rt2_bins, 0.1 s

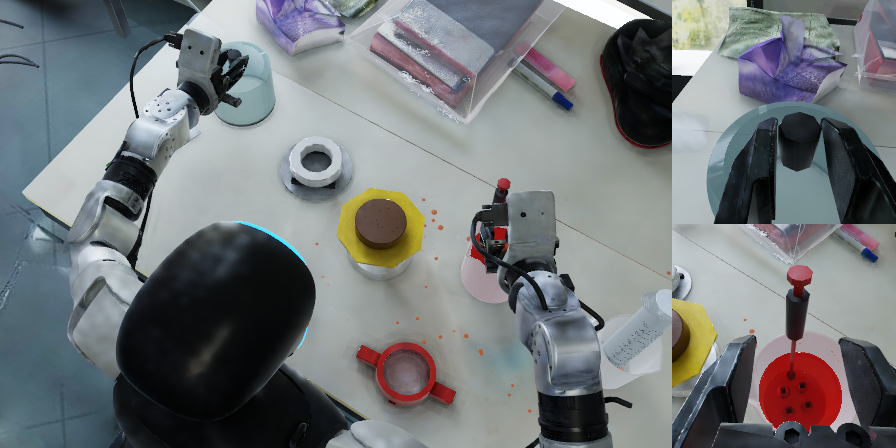R 358 -144 173, 75 43 -51, 53 -85 6, 46. L 450 326 107, 97 3 -25, 4 -100 1, 21. Camera -79 -151 927, 39 22 -89, 50 -87 0

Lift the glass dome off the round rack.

0 128 128 128 128 128 128 113 128 128 127 128 128 128 115
